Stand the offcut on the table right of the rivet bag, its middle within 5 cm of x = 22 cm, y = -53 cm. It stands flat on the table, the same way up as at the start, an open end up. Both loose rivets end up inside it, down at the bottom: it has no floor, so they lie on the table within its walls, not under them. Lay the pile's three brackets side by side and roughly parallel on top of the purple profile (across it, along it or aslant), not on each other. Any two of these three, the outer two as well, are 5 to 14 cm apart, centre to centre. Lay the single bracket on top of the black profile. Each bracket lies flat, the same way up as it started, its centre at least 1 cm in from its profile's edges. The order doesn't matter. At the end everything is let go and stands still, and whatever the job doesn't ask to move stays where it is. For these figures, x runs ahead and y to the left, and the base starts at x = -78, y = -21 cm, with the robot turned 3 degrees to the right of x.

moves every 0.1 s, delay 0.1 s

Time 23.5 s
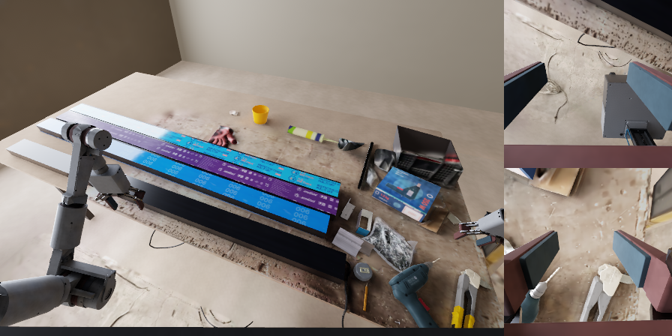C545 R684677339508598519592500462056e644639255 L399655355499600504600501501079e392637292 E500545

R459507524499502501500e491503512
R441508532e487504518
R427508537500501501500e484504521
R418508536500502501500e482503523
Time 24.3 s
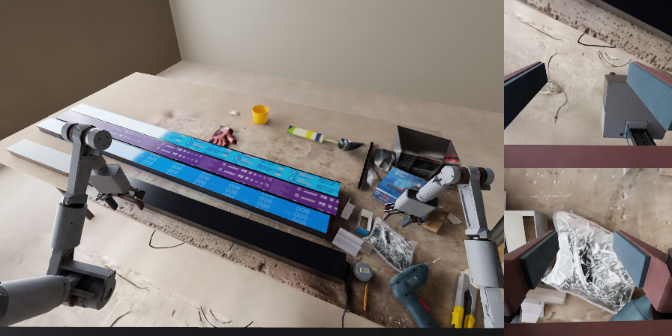C545 R635683361508598517589501455056e634641268 L399655355499600504600501501079e392637292 E500545

R452502509e490499514
R472501505501500499500e494499509
R490500502e498499504
R498500501
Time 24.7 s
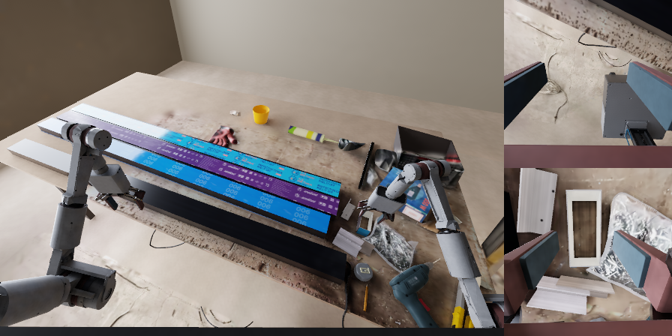C545 R614684365509598518589500455056e630640274 L399655355499600504600501501079e392637292 E500545

hold
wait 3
R500506500
R501512501
R501514501
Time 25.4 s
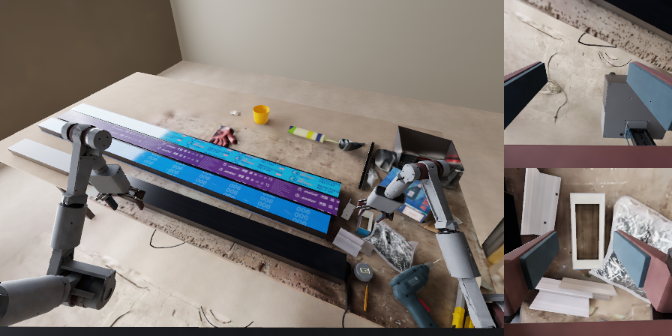C545 R614685366509598519589500455056e630640274 L399655355499600504600501501079e392637292 E500545

R501513501
R501514501499500500496
R501514501
R501514502
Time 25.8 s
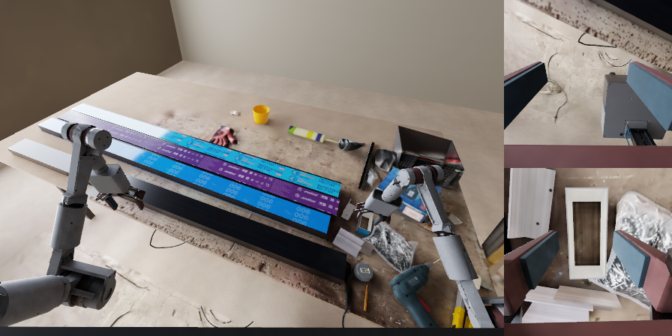C545 R614690367509598519589500454055e629641273 L399655355499600504600501501079e392637292 E500545

R501514502
R501508501
R500503499500500500460
R500501500500500500460
